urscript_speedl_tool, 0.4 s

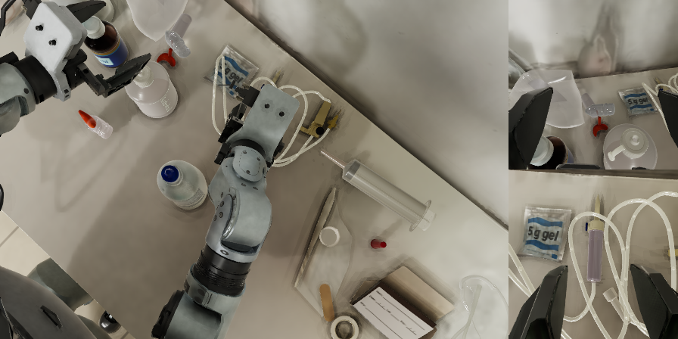R -2 696 193, 14 72 68, 86 25 -44, 45. L -168 571 263, 69 37 63, 65 7 -76, 81. Camera 746, -1 99 17, 100 1 0

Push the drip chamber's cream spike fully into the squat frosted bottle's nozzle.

speedl(in_tool([0.000, 0.000, 0.000, 0.00, 0.00, 0.00]), a=5) # right
rq_move(119) # right
speedl(in_tool([-0.170, 0.059, 0.001, -0.14, -0.10, -0.13]), a=5) # left
rq_move(0) # left
